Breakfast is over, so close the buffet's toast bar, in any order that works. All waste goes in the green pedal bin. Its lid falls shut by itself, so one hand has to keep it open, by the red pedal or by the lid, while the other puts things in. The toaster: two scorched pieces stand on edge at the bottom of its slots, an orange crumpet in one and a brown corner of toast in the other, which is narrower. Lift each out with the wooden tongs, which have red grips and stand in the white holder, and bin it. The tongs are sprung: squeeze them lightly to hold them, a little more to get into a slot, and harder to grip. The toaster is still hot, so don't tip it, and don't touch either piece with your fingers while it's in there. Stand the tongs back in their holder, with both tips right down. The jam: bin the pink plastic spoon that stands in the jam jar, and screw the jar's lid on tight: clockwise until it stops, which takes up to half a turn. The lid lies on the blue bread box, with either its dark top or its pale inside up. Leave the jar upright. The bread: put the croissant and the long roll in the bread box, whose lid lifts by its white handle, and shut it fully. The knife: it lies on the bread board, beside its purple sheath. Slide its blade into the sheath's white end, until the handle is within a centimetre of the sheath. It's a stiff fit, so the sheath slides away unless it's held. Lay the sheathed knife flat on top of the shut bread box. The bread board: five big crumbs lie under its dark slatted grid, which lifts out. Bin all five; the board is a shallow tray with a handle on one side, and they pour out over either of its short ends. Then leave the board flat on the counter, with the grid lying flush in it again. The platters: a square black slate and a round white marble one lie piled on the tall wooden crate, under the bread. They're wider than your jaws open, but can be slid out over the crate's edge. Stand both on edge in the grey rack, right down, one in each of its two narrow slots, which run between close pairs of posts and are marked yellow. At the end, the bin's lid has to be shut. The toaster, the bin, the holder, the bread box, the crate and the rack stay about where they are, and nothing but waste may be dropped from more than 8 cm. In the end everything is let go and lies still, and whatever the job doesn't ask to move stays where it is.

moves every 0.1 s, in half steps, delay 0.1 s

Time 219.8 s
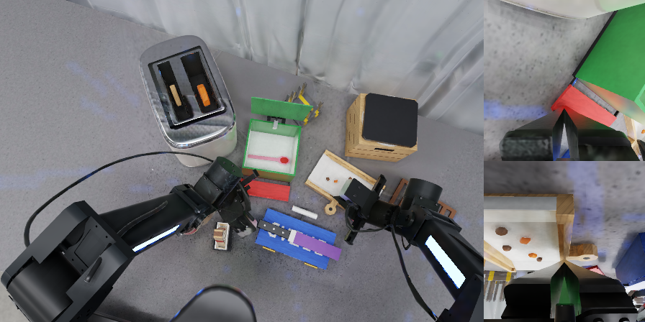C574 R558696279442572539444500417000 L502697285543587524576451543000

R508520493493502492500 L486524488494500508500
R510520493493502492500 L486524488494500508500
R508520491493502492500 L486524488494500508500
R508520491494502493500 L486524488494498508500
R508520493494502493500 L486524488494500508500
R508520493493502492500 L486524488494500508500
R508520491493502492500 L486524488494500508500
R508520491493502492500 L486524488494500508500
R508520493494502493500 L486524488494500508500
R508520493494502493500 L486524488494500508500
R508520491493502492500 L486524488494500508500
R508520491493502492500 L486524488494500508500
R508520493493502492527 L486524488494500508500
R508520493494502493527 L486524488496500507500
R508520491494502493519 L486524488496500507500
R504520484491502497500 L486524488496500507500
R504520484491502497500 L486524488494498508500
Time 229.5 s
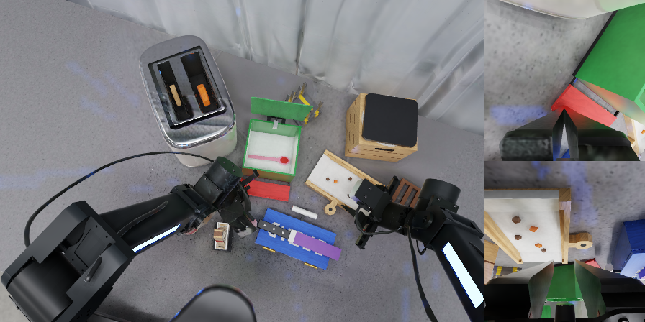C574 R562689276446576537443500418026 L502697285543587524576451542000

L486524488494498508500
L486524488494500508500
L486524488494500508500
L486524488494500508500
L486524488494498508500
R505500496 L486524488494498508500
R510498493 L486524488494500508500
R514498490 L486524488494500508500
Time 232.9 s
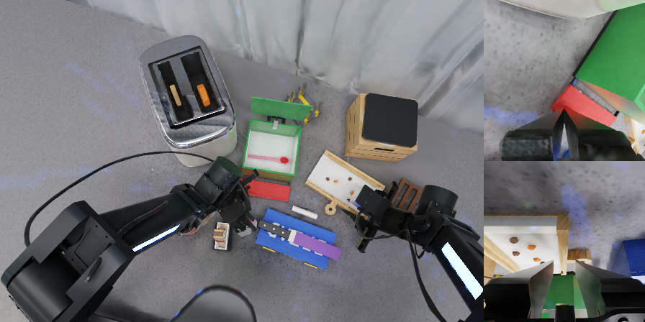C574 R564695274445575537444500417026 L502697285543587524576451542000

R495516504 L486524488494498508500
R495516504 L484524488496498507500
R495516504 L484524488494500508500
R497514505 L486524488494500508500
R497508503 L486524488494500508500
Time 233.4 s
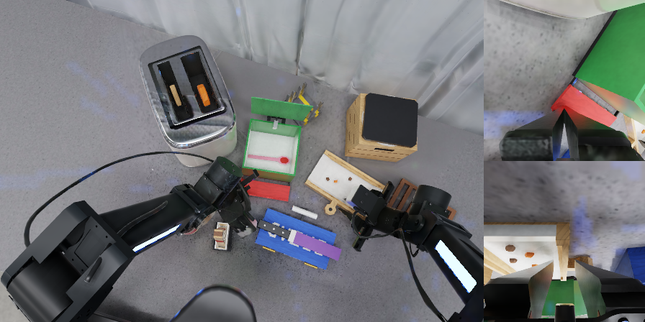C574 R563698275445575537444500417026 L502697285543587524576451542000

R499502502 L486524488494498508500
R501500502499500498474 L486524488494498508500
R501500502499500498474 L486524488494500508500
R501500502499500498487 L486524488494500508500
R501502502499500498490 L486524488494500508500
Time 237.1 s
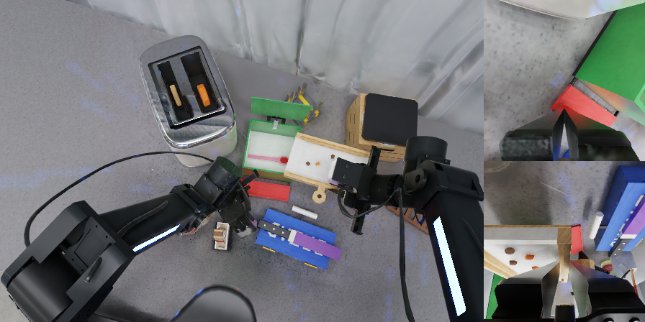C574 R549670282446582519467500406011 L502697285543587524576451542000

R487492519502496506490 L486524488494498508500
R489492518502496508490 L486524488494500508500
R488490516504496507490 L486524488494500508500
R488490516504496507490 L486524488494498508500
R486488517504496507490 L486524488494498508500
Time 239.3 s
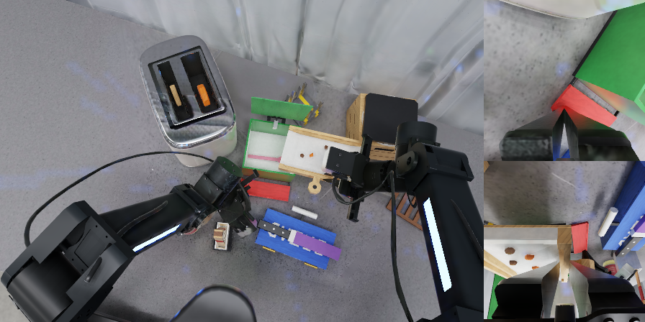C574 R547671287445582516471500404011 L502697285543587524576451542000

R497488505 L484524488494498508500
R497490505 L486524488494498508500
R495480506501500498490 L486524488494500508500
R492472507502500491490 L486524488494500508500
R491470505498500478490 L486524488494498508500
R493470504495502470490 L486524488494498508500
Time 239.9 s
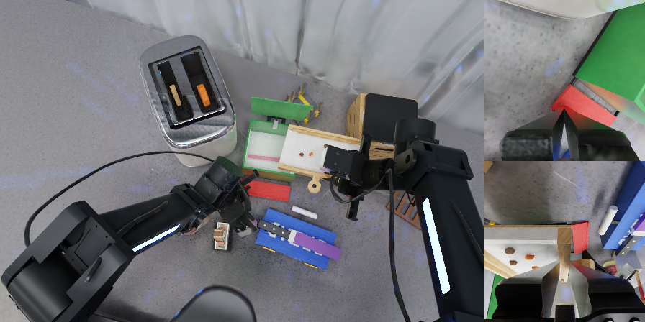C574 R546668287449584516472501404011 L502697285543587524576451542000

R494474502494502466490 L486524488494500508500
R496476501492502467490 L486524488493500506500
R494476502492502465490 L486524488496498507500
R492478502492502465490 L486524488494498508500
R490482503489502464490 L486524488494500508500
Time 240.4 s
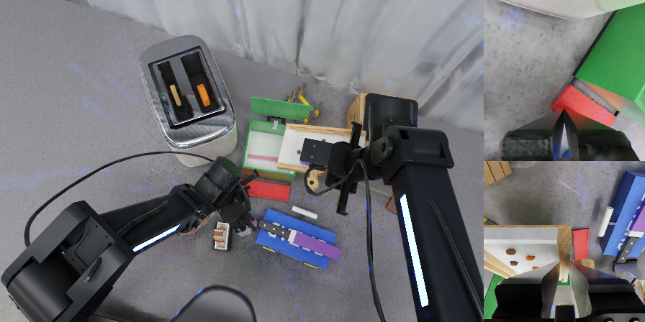C574 R544663288473596511474504404011 L502697285543587524576451542000

R490486503489502464490 L486524488494498508500
R490484501489502464490 L486524488494498508500
R488480502490502465490 L486524488494498508500
R492484500491502471490 L484524488494498508500
R495488497493504475490 L484524488494498508500
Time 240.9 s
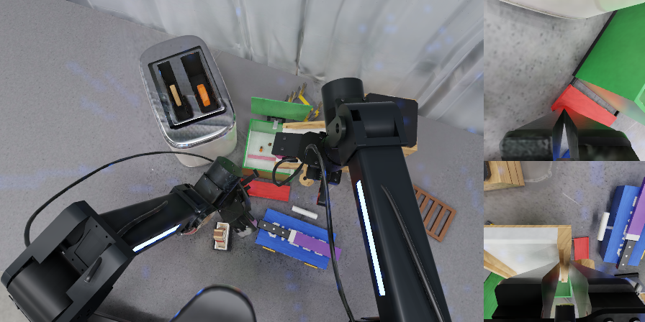C574 R540658290500600504476504403011 L502697285543587524576451542000

R503494497495504485490 L486524488494500508500
R506498498498502492490 L486524488494500508500
R508498500 L486524488494500508500
R507500502 L486524488494498508500
R506500500 L486524488494498508500
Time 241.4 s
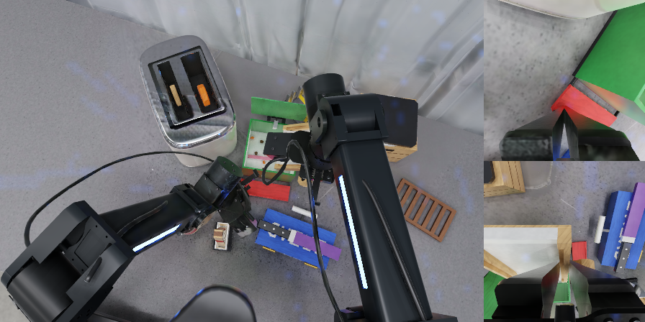C574 R539657289508600501476503403011 L502697285543587524576451542000

R507500502 L486524488494500508500
R507500502 L486524488494500508500
R507498502 L486524488496500507500
R507498502 L486524488494498508500
R507498502 L486524488494498508500
R507500502 L486524488494498508500
R507500502 L486524488494500508500
R505500503 L486524488494498508500
R507500502 L486524488494498508500
R507500502 L484524488494498508500
R505496503499504490490 L484524488493498506500
R506494505499504482490 L486524488493500506500
R499492502496502480490 L486524488496500507500
R496492501495502483490 L486524488496500507500
R501496498497502488490 L486524488494498508500
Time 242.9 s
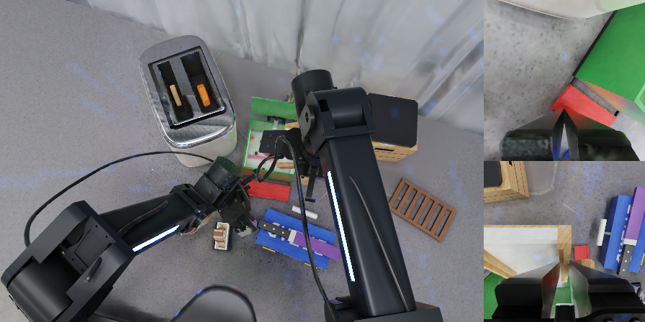C574 R538656291516599500476504403011 L502697285543587524576451542000

R507498496498502492490 L486524488494498508500
R508498500 L486524488494500508500
R506498500 L486524488494498508500
R506500500 L486524488494498508500
R506500500 L486524488494498508500
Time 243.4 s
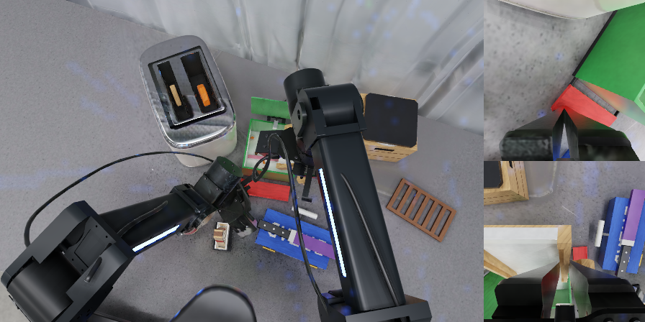C574 R538655290519598498476503403011 L502697285543587524576451542000

R505498503 L486524488494498508500
R505498503 L486524488494498508500
R507498502 L484524488494498508500
R506500500 L484524488494498508500
R506500500 L484524488494498508500
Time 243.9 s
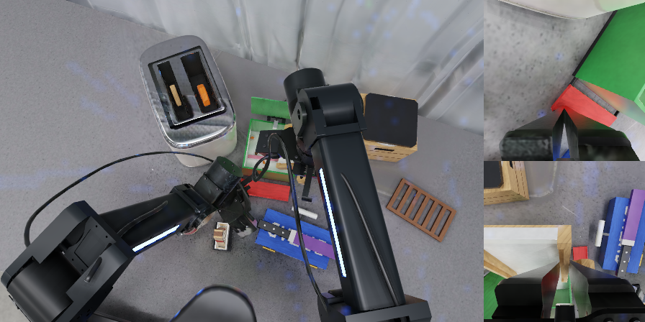C574 R538655290519598498476503403011 L502697285543587524576451542000

R506500500 L486524488494498508500
R506500500 L486524488494500508500
R506500500 L486524488494498508500
R505498503 L486524488494498508500
R506496505 L486524488494498508500
R505496503 L484524488494498508500
R506498500 L484524488494498508500
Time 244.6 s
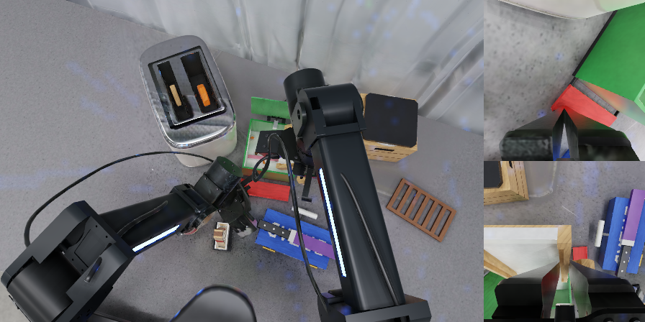C574 R538655290519598498476503403011 L502697285543587524576451542000

R506500500 L486524488494498508500
R507498502 L486524488494500508500
R505498503 L486524488494498508500
R511500501504504505490 L486524488494498508500
R514502498504504513490 L486524488494498508500
R521502500510502526490 L484524488494498508500
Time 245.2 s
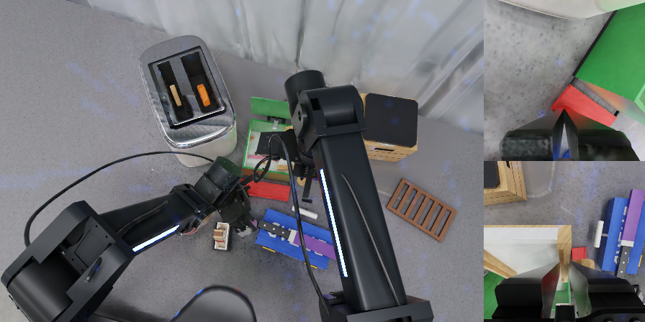C574 R539657289518598497475502403011 L502697285543587524576451542000

R523502501515502535490 L484524488494498508500
R525496493516502541490 L486524488494498508500
R526488482516504541490 L486524488494500508500
R523470466514504533490 L484524488494498508500
R520458454514506525490 L486524488494498508500
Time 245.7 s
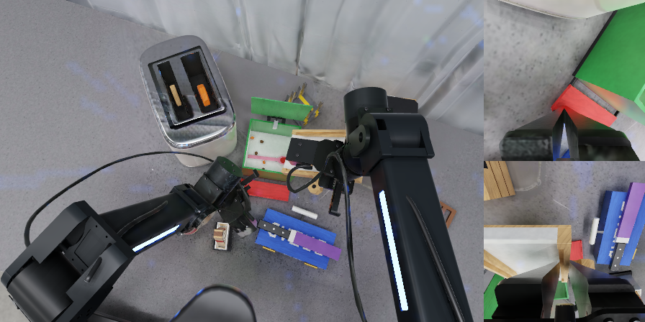C574 R545657284491599504470501404011 L502697285543587524576451542000

R518454449511506522490 L486524488494500508500
R526468453512512528490 L486524488494498508500
R533484457513516536490 L486524488494498508500
R534518475515516535490 L486524488494498508500
R531542493519514534490 L484524488494498508500
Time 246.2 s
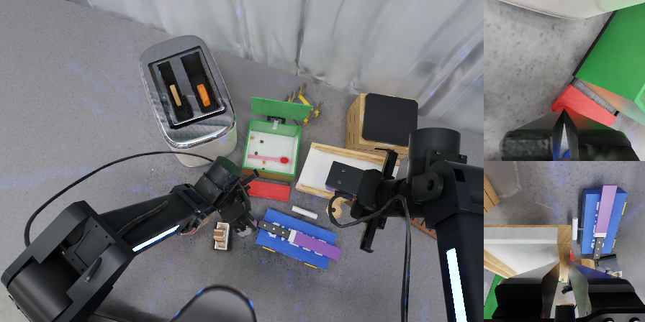C574 R552652271471595512460500408011 L502697285543587524576451542000

R519538507518510524490 L484524488494498508500
R515538514516508520490 L486520489494498508500
R512548519516508520490 L488514489494500508500
R518564518515510521490 L488510489493500506500
R513540515512506513490 L488510489495500506500
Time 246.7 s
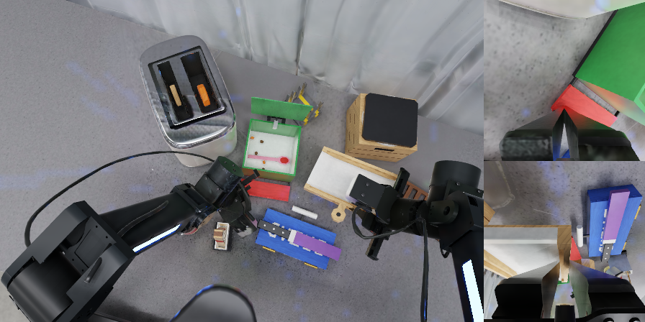C574 R558665270456587523451499413011 L502697285542588524577452542000

R510536518512504511490 L489506491495498506500
R509546522512504513490 L491502492495498506500
R512568519511506516490 L493498492495500506500
R509542516510504512490 L493500492495500504500
R508536519512506511490 L496500493495500504500
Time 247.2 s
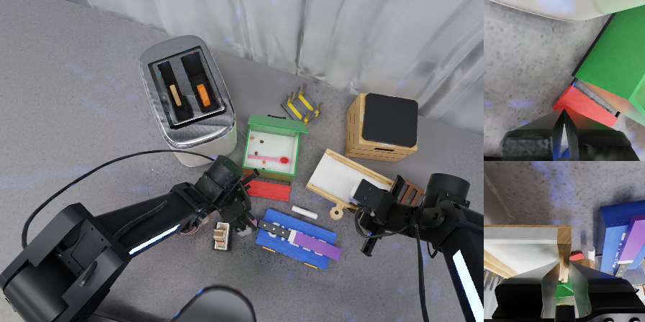C574 R561680272451582529447499415011 L502696285541588524577453543000

R508546521514506512490 L498498492495500504500
R510558518510506514490 L498496494
R506554515510506512490 L498492494
R502544514509504510490 L499490496
R501528510506502507490 L499494496
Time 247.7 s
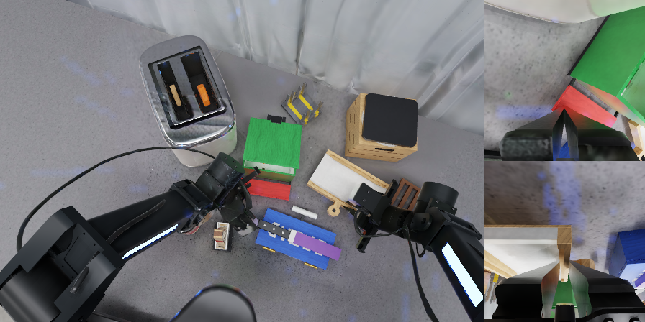C574 R563693274448577535444500417011 L502694286540589523577453543000

R498518509506502505490 L498486494
R498512509506500505490 L498478494
R498512507504500505490 L500474494
R497506505504500505490 L503482497
L503484497
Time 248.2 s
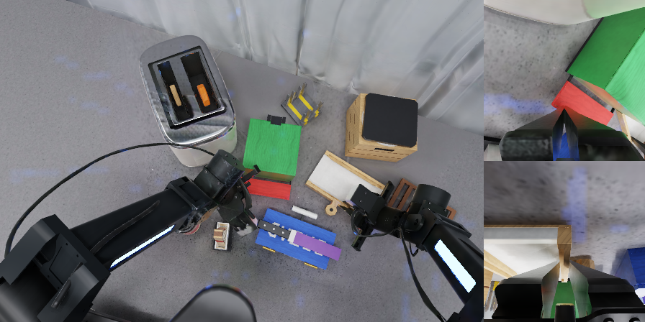C574 R563698275447576537443500418011 L501690285539589522578455544000

L504484499
L504482499
L504484499
L504484499
L504486499
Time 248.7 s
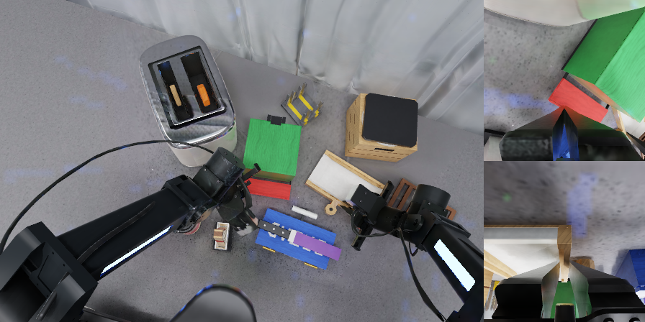C574 R563698275446575538443501418011 L501686285539590522578456544000

R498498501501500502517 L502492499
R498498501501500502517
R500500500500500500513
R502500499 L504498499
R501502498 L504498499
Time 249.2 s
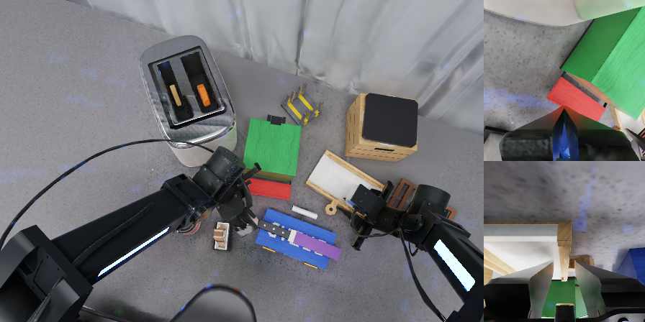C574 R563698276445575538443501418026 L501685285539590522578456544000

L504498501
L504498501
hold
hold
hold
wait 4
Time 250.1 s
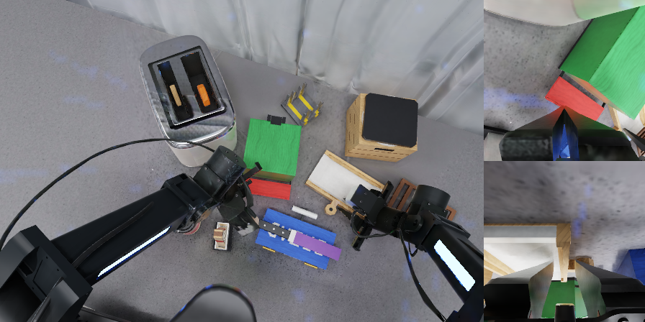C574 R563698275446575538443500418026 L502685285539589522578455544000

hold
R503478497 L499478498
R506458492 L499454498
R512452492499506502500 L500430500498498501500
R516460491496512501500 L500422500
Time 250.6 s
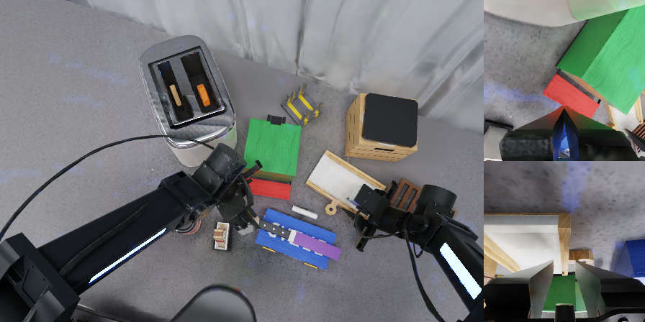C574 R564694275447575539443501418026 L502679285539590521578455544000

R516464491494516502500 L497424497496498501500
R519472494494522502500 L494426495
R524480495492526500500 L494426493494498502500
R524486497492526500500 L494432493
R532488501493532498500 L494480495501502502500
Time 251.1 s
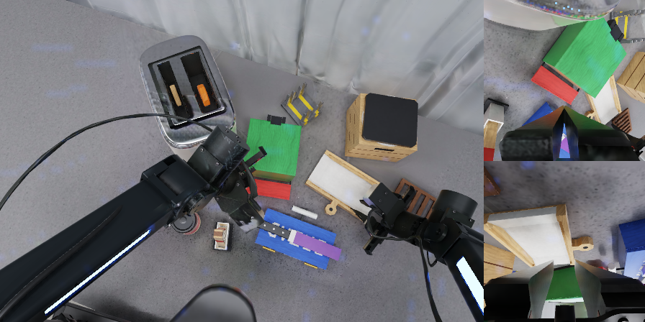C574 R569687273452577543431498427026 L503661286539590520577456546000

R538490501491538498500 L495528497504504501500
R544490501491542498493 L498532499504504501500
R545492503491542498493 L501510504
R547496503491542498495 L504498505
R549498504491542498500
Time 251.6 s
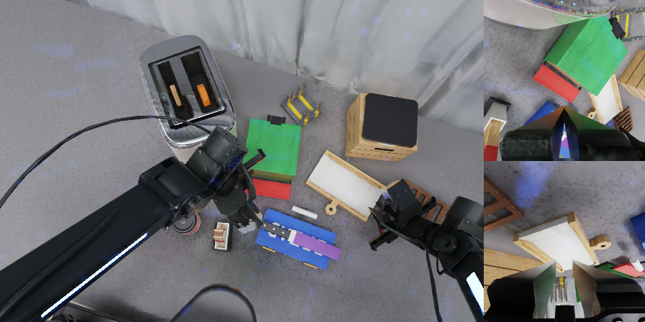C574 R578685272467581549413494451020 L502662285539590520578456545000

R551498504491542498500
R551498504491542498500
R553498503491542498500
R554498507493542496500
R554498507493542496500
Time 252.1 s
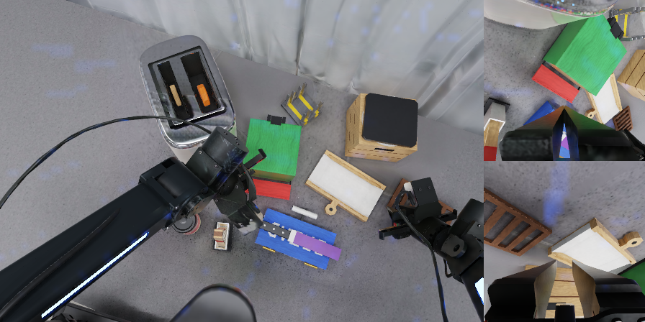C574 R589686272484585550402493481019 L502662285539590520578456545000

R554500505493542496500
R553504503491544498500
R553506503491544498500
R551508502491542498500
R546510501491542497500
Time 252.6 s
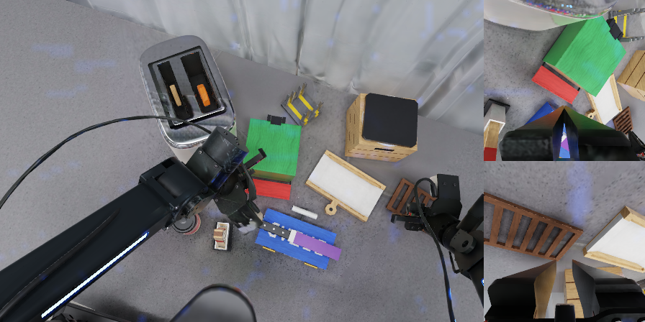C574 R600686272502589546401495514019 L502662285539590521578456544000

R542514500491542497500
R537514499491538498500
R525510501494528500500
R519510501496524499500
R517512501495522497500
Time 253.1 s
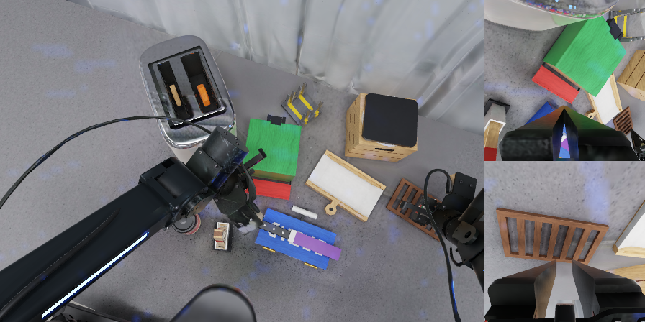C574 R608689272514592537408497540019 L502662285539590521578456544000

R517514501495520497500
R516512504497518497500
R513508502498514499500
R511508503497514497500
R513508502497516497500
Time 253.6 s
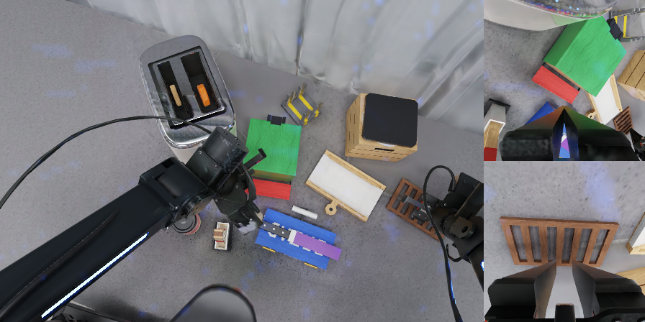C574 R610691271518593533414499551019 L502662285539590521578456544000

R511508503497512497500
R507504502499506498500
R505500503
R503500503
R503500503
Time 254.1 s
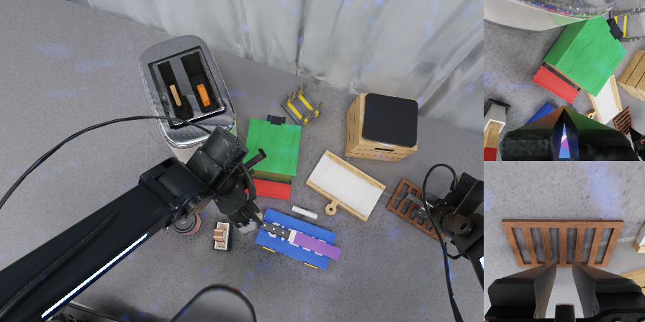C574 R611692271520593530417500556019 L502662285539590521578456544000

R503500503
R503500503
R503500503
R503500503
R503500503
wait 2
R502512501
R502520499
R501520498
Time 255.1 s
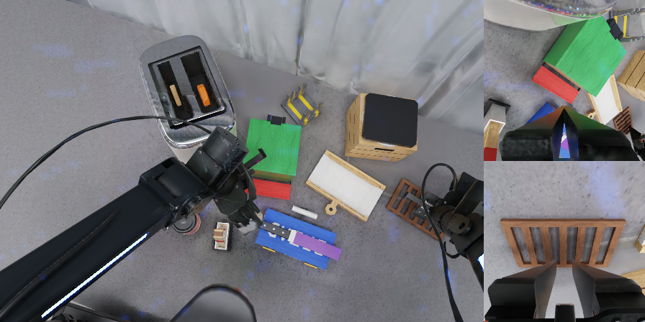C574 R612693272521593530417500556019 L502662285539590521578456544000

R499518498
R502518499
R499518498
R499516498
R499516498
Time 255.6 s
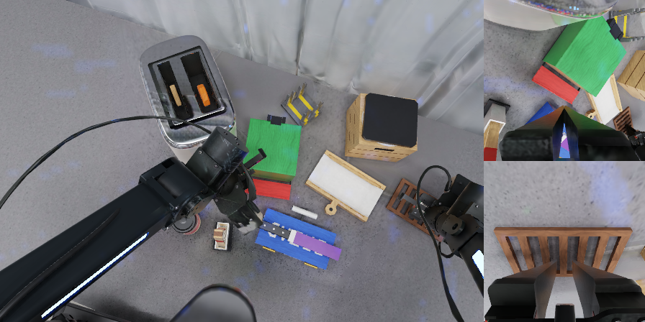C574 R612698272521593531417500556019 L502662285539590521578456544000

R499516498
R499510498
hold
R499502498500500500481
R499502498500500500481
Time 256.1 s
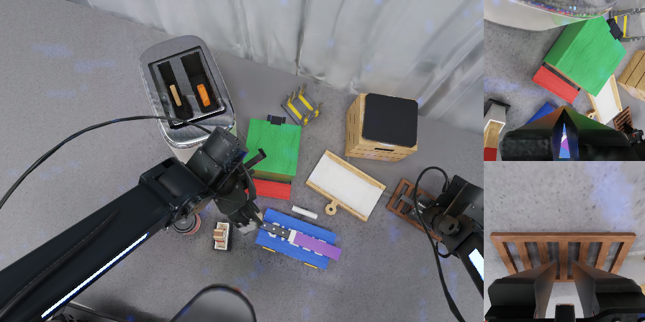C574 R612700272521593531417501556014 L502662285539590521578456544000

R499502498500500500491
R499502498500500500492
R499502498500500500492
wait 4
R499480498
R499460498
